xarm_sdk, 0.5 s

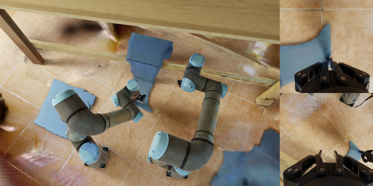R 487 -265 253, 0 0 -100, -43 90 0, 49. L 415 69 26, 0 0 -100, -93 38 0, 10. Camera -116 -36 1471, 39 5 -92, 12 -99 0
right.set_servo_cartesian([487.2, -265.4, 253.3, -179.9, -0.1, -154.7])
right.set_gripper_position(473)
left.set_servo_cartesian([415.5, 69.1, 25.7, 180.0, 0.1, -112.3])
left.set_gripper_position(95)

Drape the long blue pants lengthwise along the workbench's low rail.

right.set_servo_cartesian([487.3, -265.4, 253.4, -179.9, -0.2, -154.6])
right.set_gripper_position(470)
left.set_servo_cartesian([414.2, 70.3, 56.9, 179.9, 0.1, -112.3])
left.set_gripper_position(4)
